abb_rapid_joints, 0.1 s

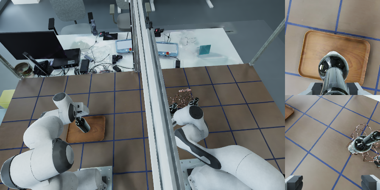R joints 22 -43 10 -167 12 144 35, 312 -186 331, 29 18 -94, 54 -84 0, 77. L joints 8 -8 5 -148 1 140 46, 427 472 232, 0 0 -100, 19 -98 0, 30. Camera -87 37 1274, 54 -4 -84, -8 -100 -1
T_ROB_R: MoveAbsJ [22.1,-42.9,10.2,-166.8,12.4,143.7,34.6], vmax, fine, tool0;
T_ROB_R: g_MoveTo 77.1;
T_ROB_L: MoveAbsJ [8.3,-7.5,4.7,-147.5,1.2,140.0,46.4], vmax, fine, tool0;
T_ROB_L: g_MoveTo 29.5;

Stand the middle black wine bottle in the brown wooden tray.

T_ROB_R: g_MoveTo 78.0;
T_ROB_L: g_MoveTo 0.0;
